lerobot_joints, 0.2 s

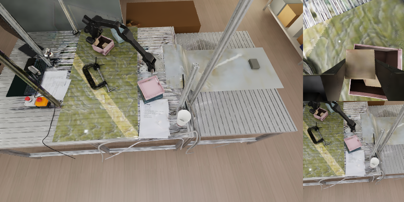R joints -115 137 131 -57 -1 -2, 517 -236 132, 41 -18 -89, -38 -92 1, 45. Camera 2 865 1084, 0 -45 -89, -100 0 0
{"j1.pos": -114.8, "j2.pos": 136.8, "j3.pos": 130.6, "j4.pos": -57.3, "j5.pos": -0.7, "j6.pos": -2.1, "grip.pos": 52}

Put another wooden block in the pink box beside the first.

{"j1.pos": -119.8, "j2.pos": 137.5, "j3.pos": 132.2, "j4.pos": -58.0, "j5.pos": -0.3, "j6.pos": -1.1, "grip.pos": 0}
